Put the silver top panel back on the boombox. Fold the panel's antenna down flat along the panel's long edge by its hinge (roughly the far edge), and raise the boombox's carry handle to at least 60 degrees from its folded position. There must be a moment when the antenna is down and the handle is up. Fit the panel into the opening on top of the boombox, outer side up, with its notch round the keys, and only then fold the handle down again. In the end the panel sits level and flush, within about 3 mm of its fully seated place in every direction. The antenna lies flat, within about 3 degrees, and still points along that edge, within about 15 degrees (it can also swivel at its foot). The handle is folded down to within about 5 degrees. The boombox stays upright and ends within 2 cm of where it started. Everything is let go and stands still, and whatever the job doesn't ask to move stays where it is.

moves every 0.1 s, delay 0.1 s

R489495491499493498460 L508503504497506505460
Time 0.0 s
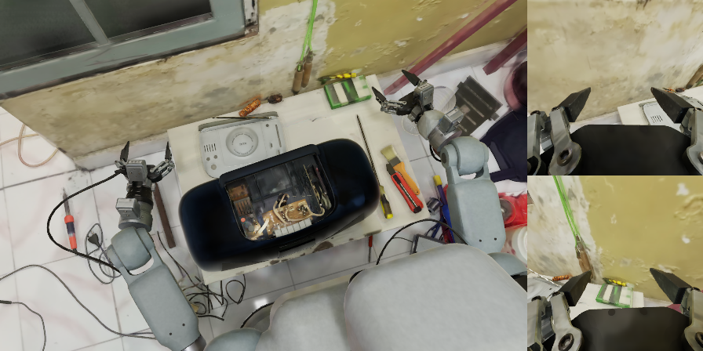C577 R581748379450524583586502551101e632738227 L422747334499526597600502501102e467743184

R478490481498486495460 L516507508495511511460
R474486478499483494460 L518507510494513513460
R473487477499483494477 L520509510493513512460
R473488477498483494489 L519508510494513513460
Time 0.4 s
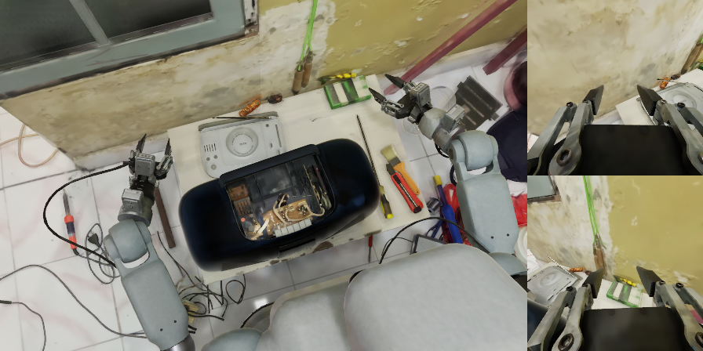C577 R572744370435530570573498569054e640734231 L429750337510535593597518483048e458740185

R472487477498483494500 L520508510494514513460
R473487478499483494500 L519509509493513513475
R473489478499483494500e525478524 L518508510494513513489
R474492478498483494500e524477527 L520508510494513512500
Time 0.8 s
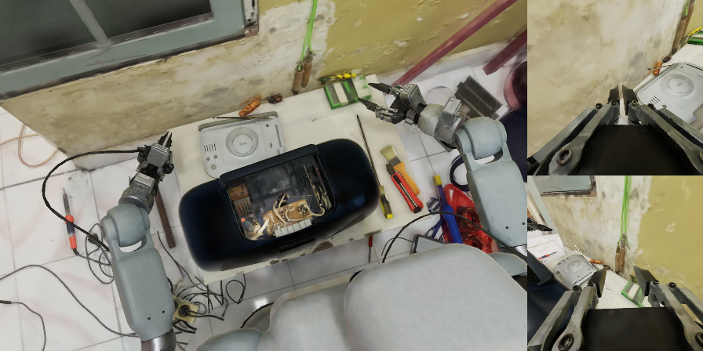C577 R561739361423537551553494584051e649727239 L437753341520546587587533463004e445735190

R474495477498483493500 L518508510493513512500
R473497477498483494500 L519508510493513513500
R474498478499483494500 L518507510494513513500
R475502479499484494500 L520508509494514512500
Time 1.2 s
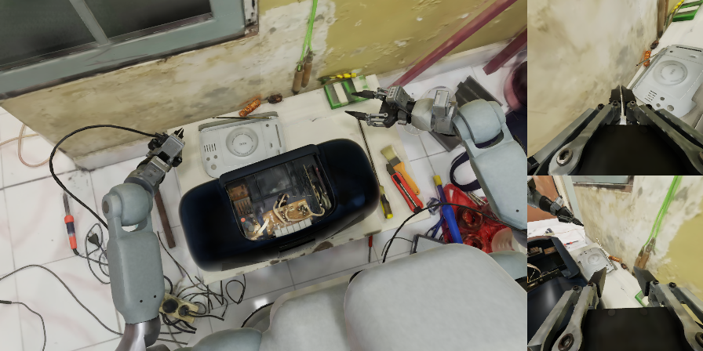C577 R550737351416546530530493595051e655719251 L445756344526558577571543444003e435729198

R475504479498484494500e506483533 L518508510494513513500
R475507478498483494500e502484535 L517508510494513513500
R476508478498483494500 L519507510493514513500
R475510478498483494500 L517507510493513513500
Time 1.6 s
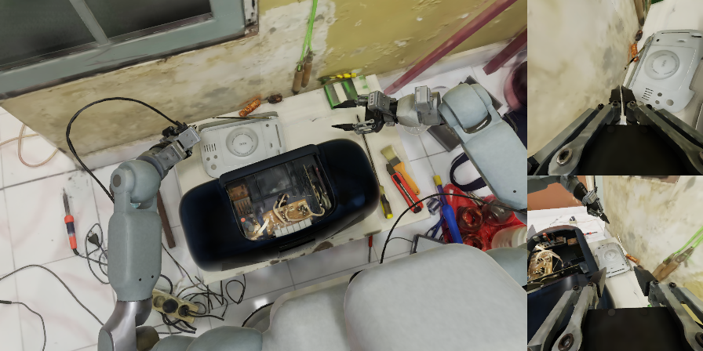C577 R540739341416553508506494600051e655715264 L453760348528570566549548427003e429724210

R474511479498483494500 L518506511494513513500
R474511479498484494500 L518507510494513512500
R476511480498485494500 L518507510495512511500
R485506488499490497500e492491523 L510504507497508507500
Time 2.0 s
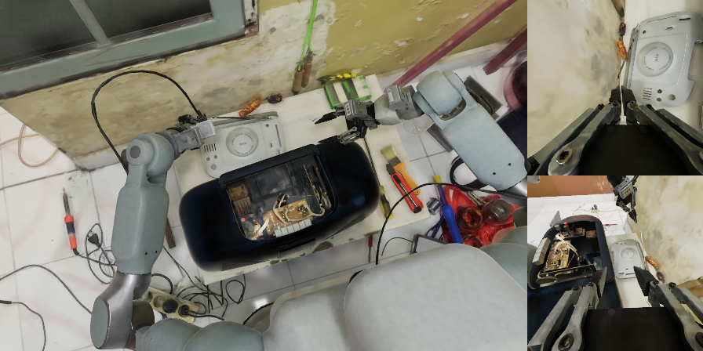C577 R530744332422561487481497598051e649714276 L460763352525580554526548417003e426720222

R487505491499492498500e495489520 L509504505497507506500
R489508491499492496500 L507505505496506507500
R487507489499492497500 L511504505497506506500
R490505491500493497500 L508503504498506505500e496489515
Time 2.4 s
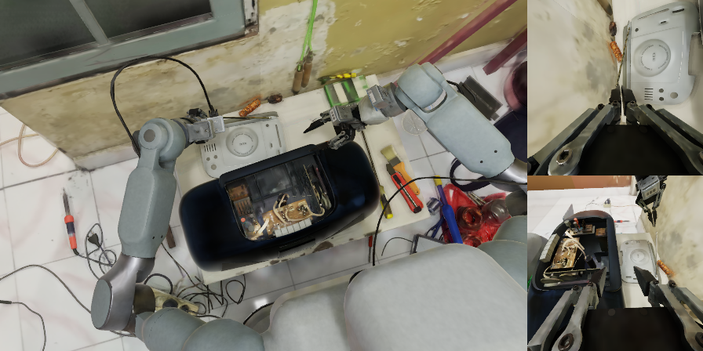C577 R525746328426563478470499596051e646711283 L464764354523584549514546413003e426718230

R494503495500496498500e499488513 L504503502498504504500e494489510
R497501498e505485509 L502502503498503504500
R502503501 L504503503498504505500
L506503504498505504500
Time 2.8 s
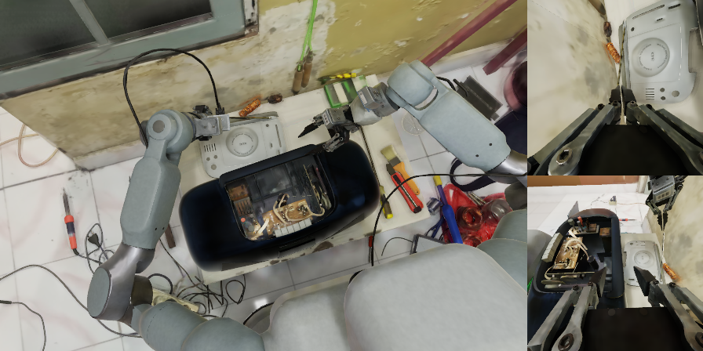C577 R523747327428564475467500594051e645708287 L466765355521587545506545411003e426715235

L506503503498505504500
Re504490504 L504503503498504505500e496487514
Re505488505 L506503503498504504500e495486513
L501502502499502503500
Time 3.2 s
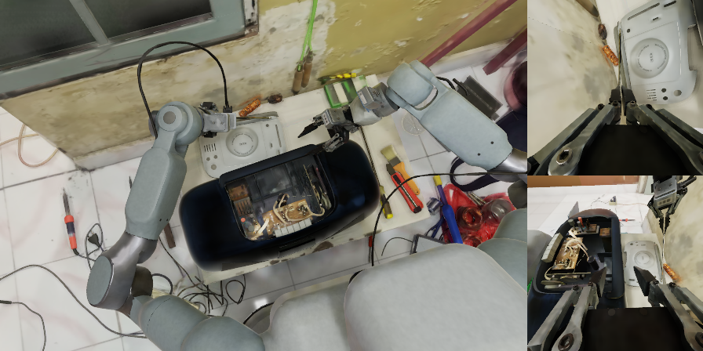C577 R523747327428564475467500594051e646707288 L468766356519589541498542409003e426712240

hold
hold
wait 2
R493510496 L505507504
R485521493 L509514508499500501500
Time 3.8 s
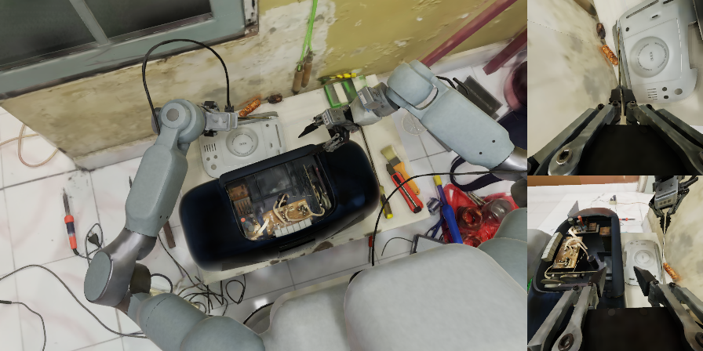C577 R522748327428565476468499595051e645706288 L469767357518589541497542409003e426711242

R483523489499498500500 L512518509499501502500
R485519491 L509518510
R487514495 L503516506500499499500e502500504
R487513494 L497515502499497498500e499499499
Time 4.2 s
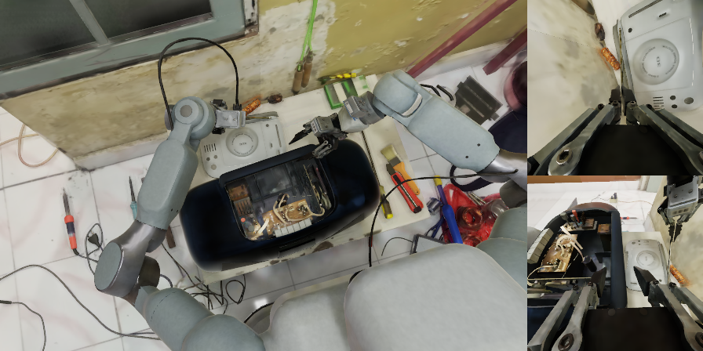C577 R516756324428564474466500594051e642710289 L473774360517590541496542409003e429713245

R492508495500500500460 L492513499499496498500
R497503497500500500460 L494512499499496497500
R500501499500500500460 L494513498499496498500
R500500499500500500479 L493513499499496498500
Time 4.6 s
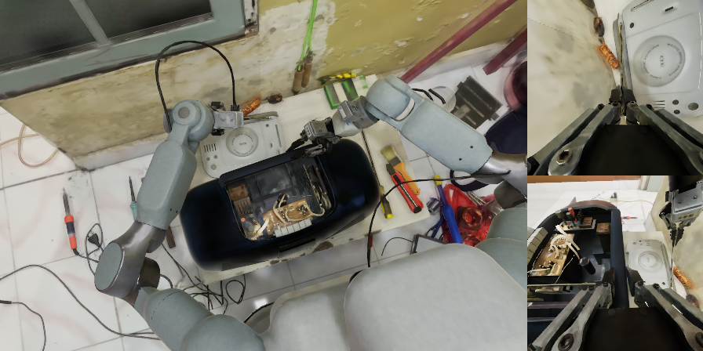C577 R514757323428564474466500594020e641711289 L470778361517590541502541409003e429714244

R500500499500500500481e502496502 L495512499499496498500
R500500499500500500481e502495503 L496512499499496498500
R500492500507500502481 L498512499499497498500
R500483500515500505490 L498513499499497498500
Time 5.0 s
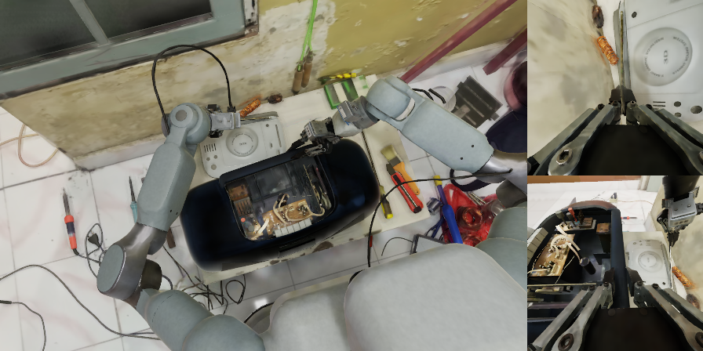C577 R514756323427564476466496594020e643709288 L469782361517590541508540409003e430715243

R500479498519500507490 L498513499499497498500
R500478497519500507490 L498513499499497498500
R501479495518500506490 L498512499499497498500
R501479494518500506490 L498512499499497498500
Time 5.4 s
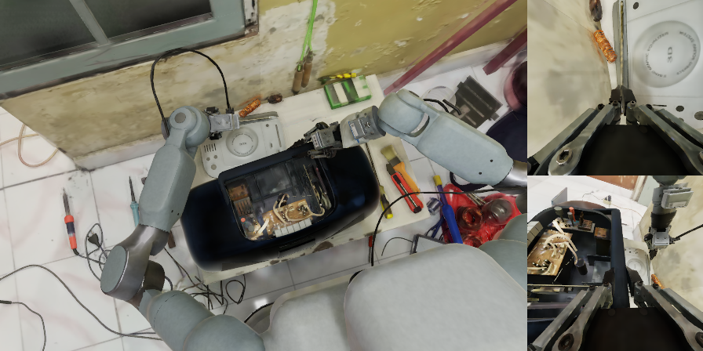C577 R514748322421561493468469589020e652706281 L468787361518590541512539409003e431717243

R502479492518500506490 L499511499499497499500
R502479491518500507490 L500511499
R502480490518499507490 L501508499499499499500
R503481489518500506490 L499507499
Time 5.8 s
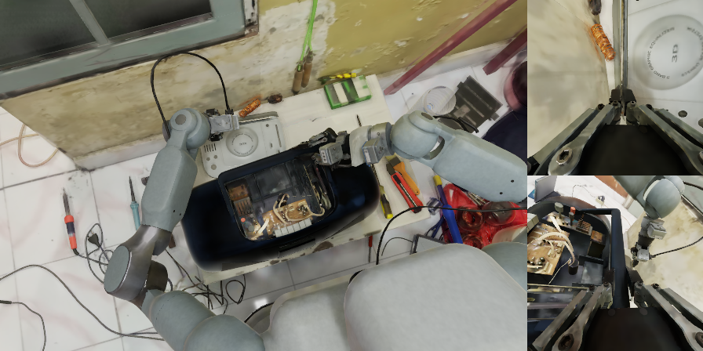C577 R515740320415553508472444578020e660700274 L467790361517590541515538409003e432718243

R504481487518500506490 L500506499500499499500
R504481486518500507490 L501506499
R504483485518500507490e516482479 L501505498
R504484484518500506490e514482481 L501502499
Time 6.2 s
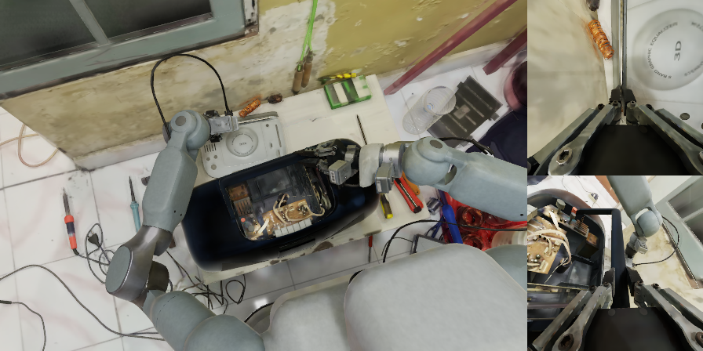C577 R517733315411540521479422559020e667692266 L467792361517590541516538409003e433719242

R505486483517500506490
R505487482517499507490
R506488481517500507490
R506490481517500506490
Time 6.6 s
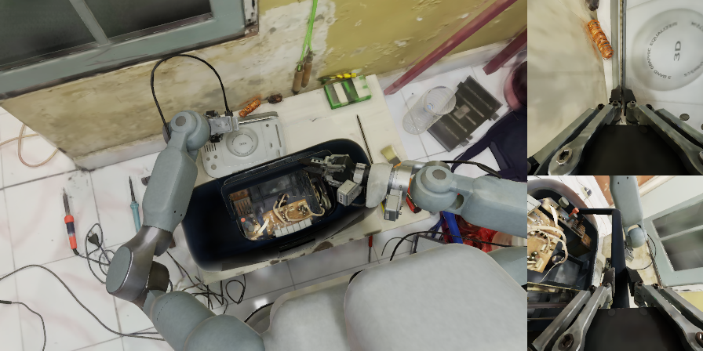C577 R519727308408525530487408536020e672684260 L467792361518590541516538409003e433719242

R506492481517500506490
R506493481517500507490
R504497488509500504490
R503498490507500503490
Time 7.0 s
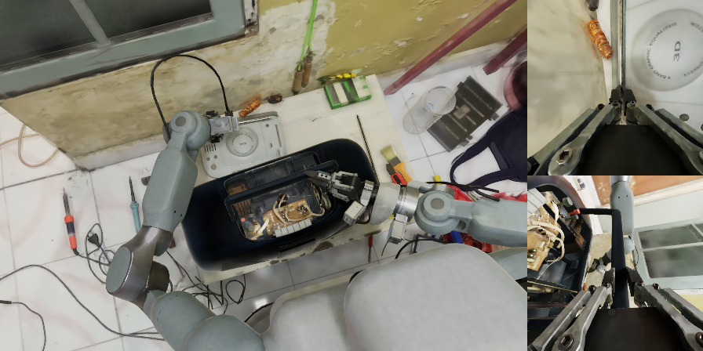C577 R522725302406511533494401516020e674681258 L467792361518590541516538409003e433719242

R504497488511500504490
R504498488510501504490
R502499493505501503490
R502500494504500502490
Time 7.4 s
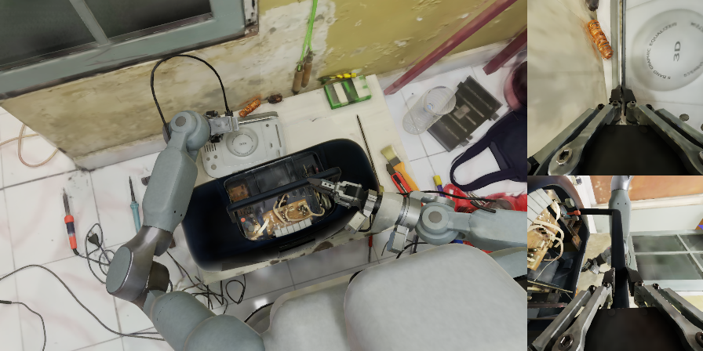C577 R523724298406502535499400503020e674681256 L467792361518590541516538409003e433719242

R502499493506500502490
R502500493506500503490
R502500494506500503490
R502500494506501502490
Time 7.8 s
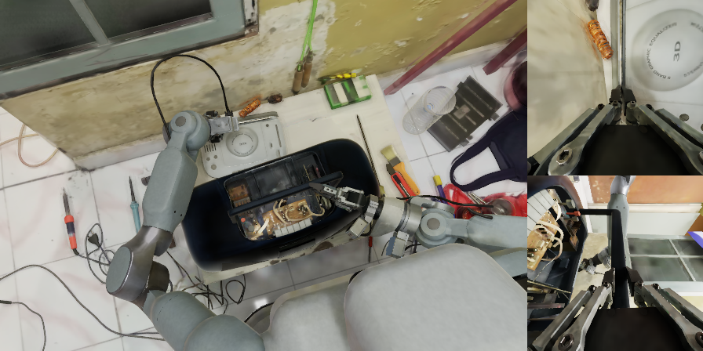C577 R524723295406495534503400494020e674683255 L467792361518590541516538409003e433719242

R502500494505501502490
R501500497
hold
hold
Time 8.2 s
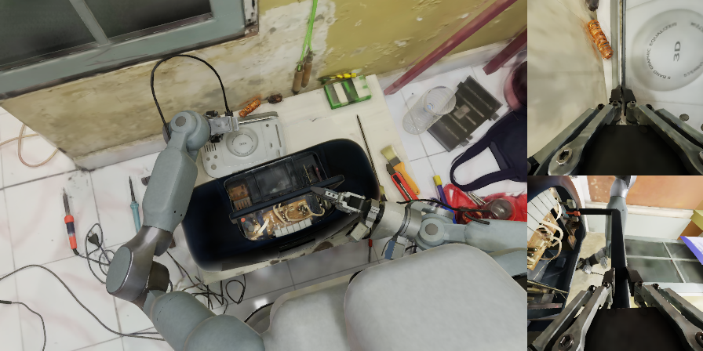C577 R525723294406492534504401489020e673684254 L467792361518590541516538409003e432719242

hold
R499500500500500500526 L498492496
R499500500500500500526 L496484492
R500500500500500500521 L494479491
R500500500500500500507 L495479491500500499500
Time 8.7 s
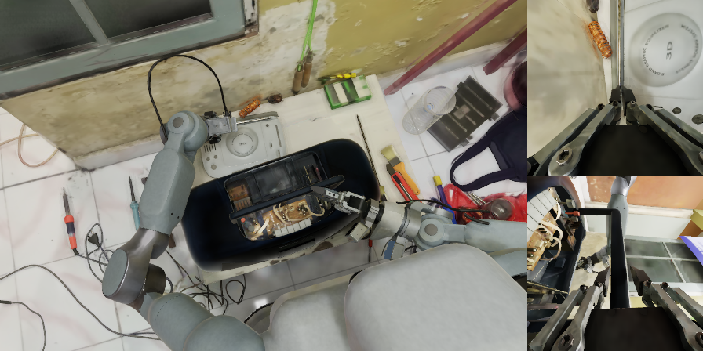C577 R524723293406492534504401489043e674683255 L466788358518590541517538409003e430717240

R515501498 L495484491499500498508
R530502496 L492489492499500498508
R536506495 L491492493499501497506
R523505496 L494494495
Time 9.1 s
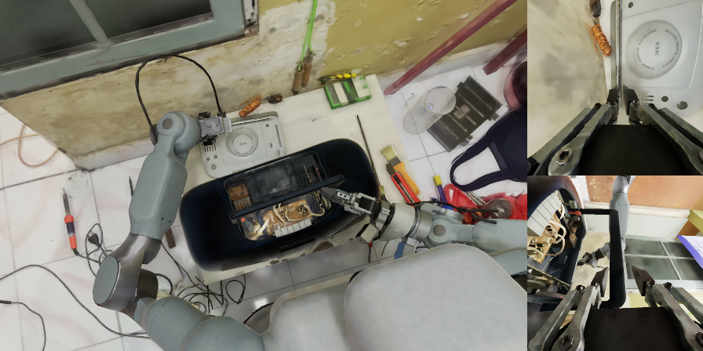C577 R534723292407491534505401489044e675675256 L464783355522589539517536408011e427716237

R523504501502500499500 L491497495499500498500
R531502506504500501500 L490498492498500497500
R537506508504500500500 L486498491498500496500
R525506506 L490499494499500497500
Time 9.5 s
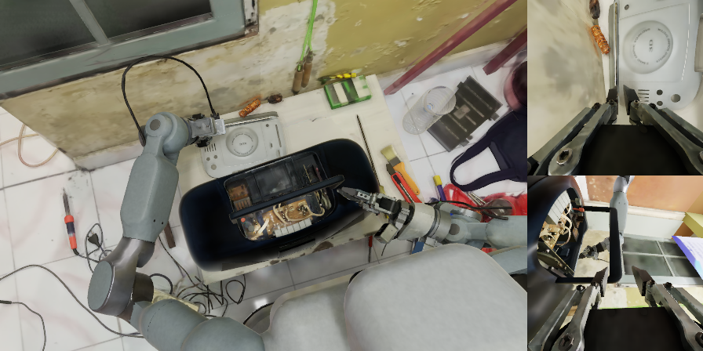C577 R545723294407488534507401484044e675665259 L461781352526589537518533408011e425714235

R518506514500500498467 L489501494498500497500
R519503524498501499467 L489501492497501496500
R521502530499501498476 L483501492497500496500
R509501532497501497492 L483500493498500496500
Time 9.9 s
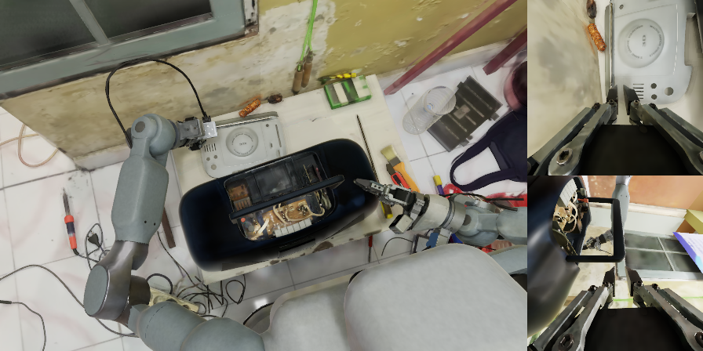C577 R553725302407491535505401487013e675659261 L457782349532588534519529406011e424714234

R497501536494502497500 L485499494498501495500
R492498536493502497500 L485500493498501495500
R494497523496501498500 L488500496
R492497522496501498500 L488500495498499498500e493490499
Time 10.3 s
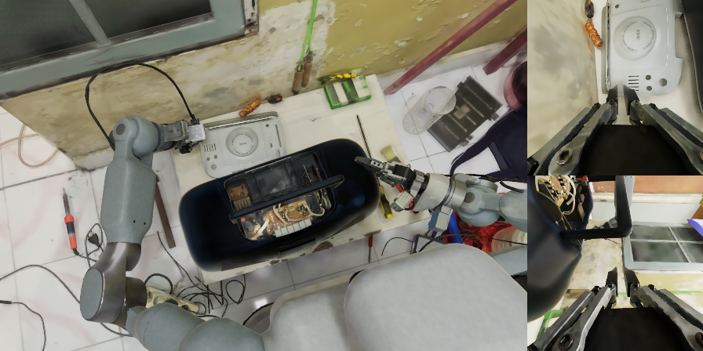C577 R552726315408498538501400495012e675658261 L452782347538587532520526405011e423712233

R490500530492501497500 L489499493498500496500e492489500
R487496535492501497500 L483501493498501496500
R491497524496501498500 L488501495498501497500
R491498523495501497500 L489500495498500497500
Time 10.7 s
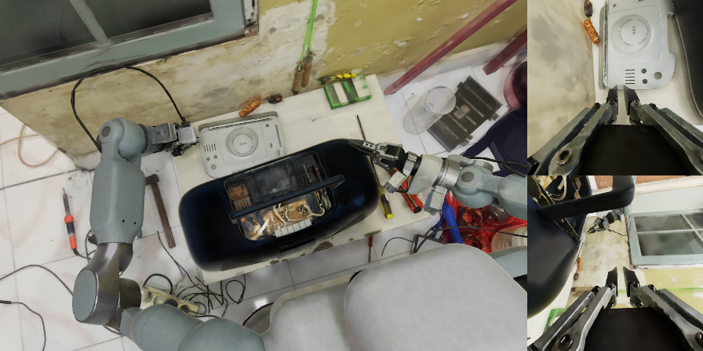C577 R548726326408506540496400506012e675662260 L448783344543585528520522404011e421710233

R489504530490502495500 L489498494498500496500
R487499534491503496500 L485500493497500496500
R487504532489503496500 L488500497e494489503
R486508531487503494500 L494499501e493489501
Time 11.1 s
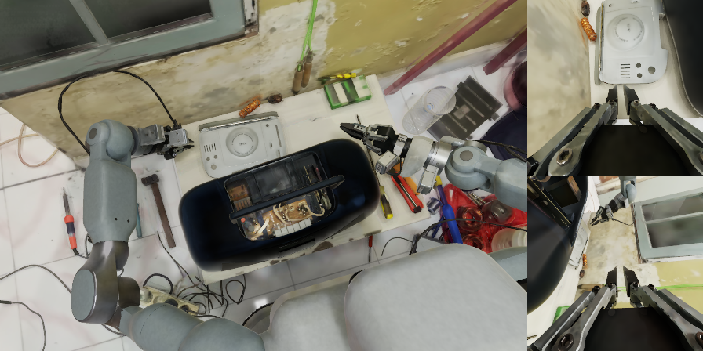C577 R544730338411520541489404524012e674671260 L445782342549583526521518404011e420709233

R490503523491503496500 L497500500
R490504521491503496500e492533503
R488514523486504493500e487543507
R487513525485505494500
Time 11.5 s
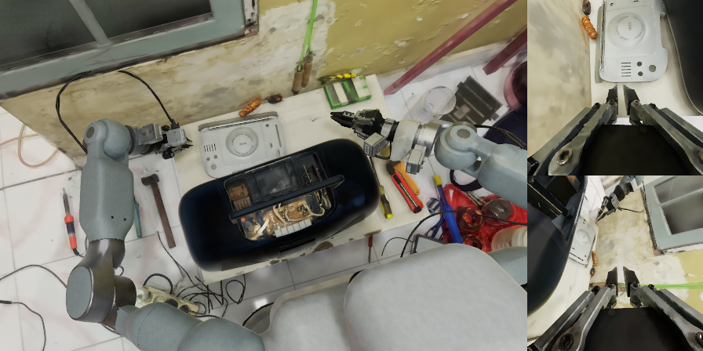C577 R539736346416536540482411543012e671685262 L445783342548584526520518404011e419706234

R487514522485505494500 Le495492499
R488518518484505493500 Le494491499
R488519515483504493500 L498500499
R489520513484504493500
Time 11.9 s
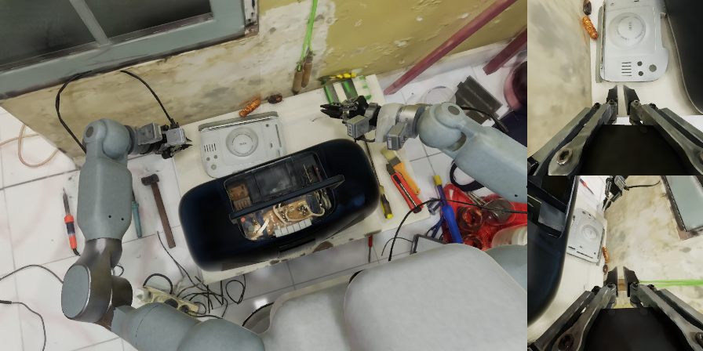C577 R534744353423554534478427564012e662699270 L444782342548584526520518404011e418705234

R489521513484505492500
R488523511483505492500
R487523512484505493500
R488526510484505493500 Le496493500
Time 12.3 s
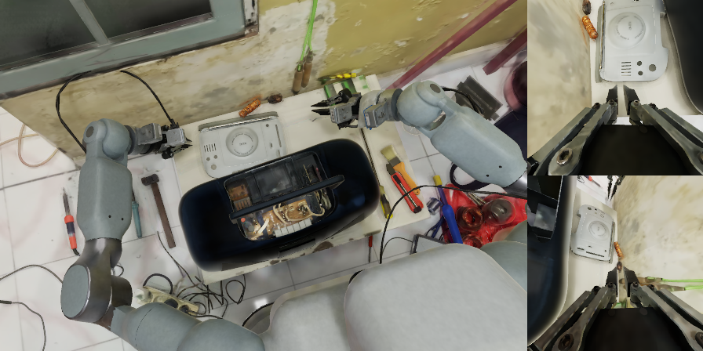C577 R529754357432569524476447582012e650708281 L444782342548584526520518404011e418704234

R488529508483505493500 Le495492500
R486531505484504493500
R486531503486504494500
R490526502489503495500
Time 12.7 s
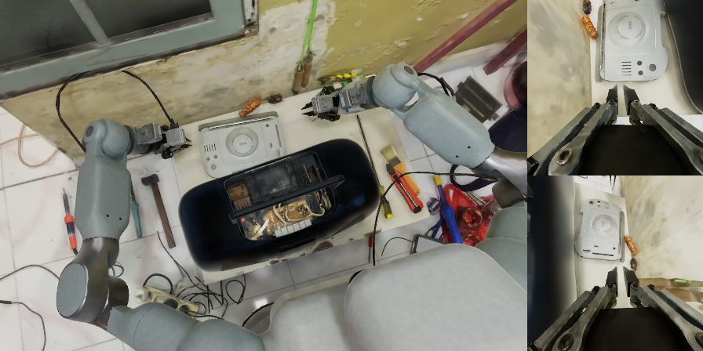C577 R523767359440579511477470593012e638712291 L444782342548584526520518404011e417702234

R493522500492503496500
R493519499495502497500
R493516497495501497500
R495513498496501498500
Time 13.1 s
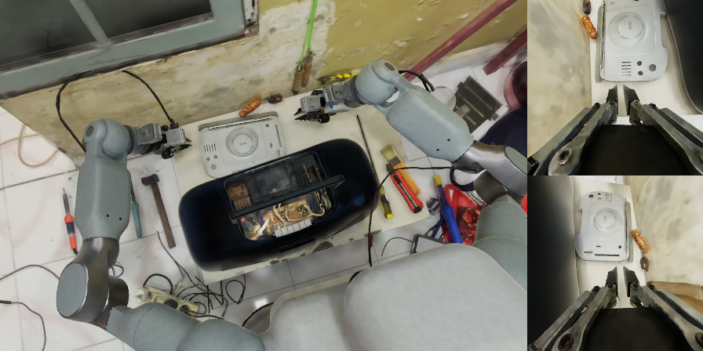C577 R520775358445583505479480596012e630714294 L444782342548584526520518404011e417702234

R496509500497501499500e490506501 Le497494500
R498509499 Le496493500
R497507498498501499500 L499501499
R498506499498501498500
